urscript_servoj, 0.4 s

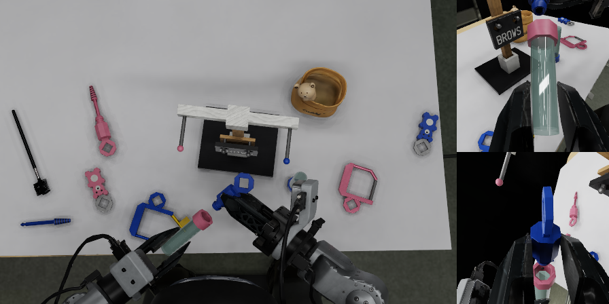R joints 13 -24 16 -37 81 30 3, 201 -5 181, 62 78 -11, 29 -35 -89, 22. L joints 33 59 -22 -27 -18 -25 -9, 145 73 129, 61 -76 -23, -79 -62 -4, 21. Camera 109 0 1028, 18 0 -98, -1 -100 0
servoj([0.2299, -0.4264, 0.2836, -0.6455, 1.4054, 0.5216, 0.0481]) # right
rq_move(186) # right
servoj([0.5776, 1.0298, -0.3905, -0.4713, -0.3063, -0.4321, -0.1542]) # left
rq_move(189) # left

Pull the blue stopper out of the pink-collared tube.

servoj([0.2675, -0.4972, 0.2208, -0.6680, 1.4672, 0.5296, 0.0857]) # right
rq_move(255) # right
servoj([0.4738, 1.0081, -0.4400, -0.5207, -0.3034, -0.2220, -0.1331]) # left
rq_move(255) # left
